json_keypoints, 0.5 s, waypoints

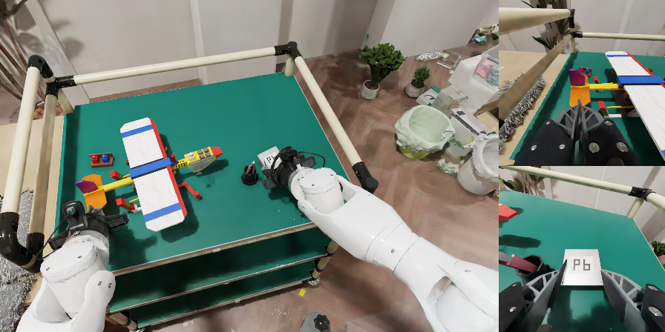R 676 -191 40, 80 13 -58, 24 -96 12, 61. L 585 265 109, 81 13 -57, 16 -99 0, 0. Camera 183 14 767, 56 -15 -82, -24 -97 1
{"right": {"points": [579.2, -206.5, 110.0, 666.1, -152.4, 35.5, 685.3, -230.3, 45.2]}, "left": {"points": [488.0, 248.5, 177.5, 586.6, 254.8, 108.6, 583.4, 274.5, 108.6]}}

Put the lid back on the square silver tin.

{"right": {"points": [583.0, -206.4, 100.7, 675.1, -172.6, 28.8, 684.5, -211.4, 33.8]}, "left": {"points": [488.0, 248.5, 177.4, 586.6, 254.8, 108.6, 583.3, 274.5, 108.6]}}
